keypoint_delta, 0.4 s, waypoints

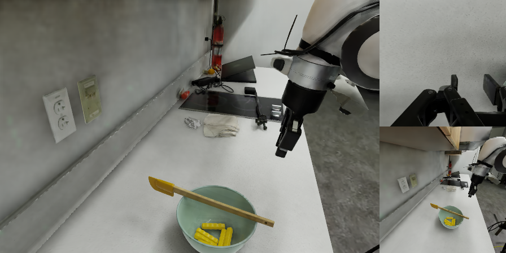R 222 313 495, -10 99 9, -33 6 -94, 35. Camera 483, 1 46 89, 100 -2 0

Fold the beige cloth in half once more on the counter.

R449568654501496515520504501
